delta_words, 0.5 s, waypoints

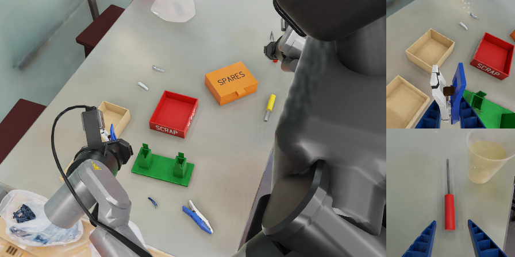R 286 893 923, -1 72 69, 100 0 2, 42. L -197 792 501, -1 62 79, 97 -17 15, 19. Camera 937, 0 82 57, 100 0 0

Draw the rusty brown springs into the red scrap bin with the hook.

R left 4 down 19 away 19 ccw 1 open 1 L right 0 close 19
